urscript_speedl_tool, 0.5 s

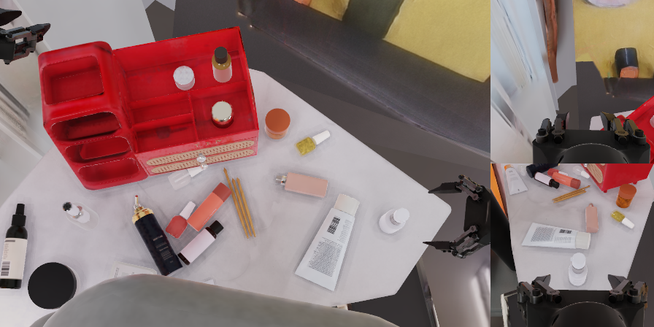R 318 987 169, -58 81 11, 18 0 98, 89. L -320 773 429, 30 71 64, 91 0 -42, 51. Camera 1107, 0 97 26, 100 0 0

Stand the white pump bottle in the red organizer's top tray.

speedl(in_tool([-0.013, 0.004, 0.078, 0.00, -0.01, 0.01]), a=5) # right
rq_move(66) # right
speedl(in_tool([0.000, 0.000, 0.000, 0.00, 0.00, 0.00]), a=5) # left
rq_move(109) # left
